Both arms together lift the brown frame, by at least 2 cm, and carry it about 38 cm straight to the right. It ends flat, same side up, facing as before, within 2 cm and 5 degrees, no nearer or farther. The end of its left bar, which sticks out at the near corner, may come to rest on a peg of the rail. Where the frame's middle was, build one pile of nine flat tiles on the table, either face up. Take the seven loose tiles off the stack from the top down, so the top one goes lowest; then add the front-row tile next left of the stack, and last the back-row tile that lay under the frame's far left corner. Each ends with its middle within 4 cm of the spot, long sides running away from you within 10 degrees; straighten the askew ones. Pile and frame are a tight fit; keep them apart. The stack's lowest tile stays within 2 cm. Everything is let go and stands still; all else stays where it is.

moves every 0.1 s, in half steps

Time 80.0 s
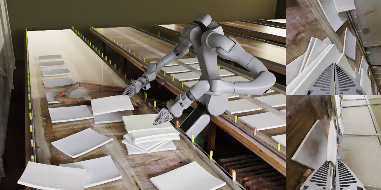C520 R464690763444521420489402483013e581630845 L512685637426567508438428532000e659617631

hold
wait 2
R497510501501498498490
R496522501
R496534501503496499490
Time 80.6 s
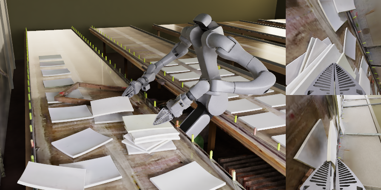C520 R463692764444521420488402482013e580631845 L512685636426567508438428532000e659617631

R494540500503494497490
R493532502
R494522500
R500520500505500498520 Le499488491
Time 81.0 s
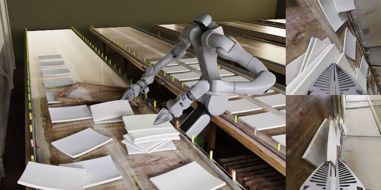C520 R462699764446523419488403480013e575634843 L512685636426567508438428532000e659617631

R502520501508500494520 Le499486491
R501534503513500492516
R502546505519500488500
R501534509514500490500
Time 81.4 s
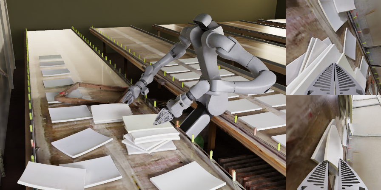C520 R463706764448535422481406471031e575632843 L512685636426567508438428532000e659615630

R501518515508500496500
R500508532
R499504546
R510480537
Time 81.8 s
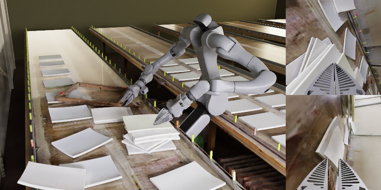C520 R461705770447536423481407469031e575630845 L512685636426567508438428532000e659615630

R520460528
R544456490499496496507
R558462461499496496507
R568460433499496497500
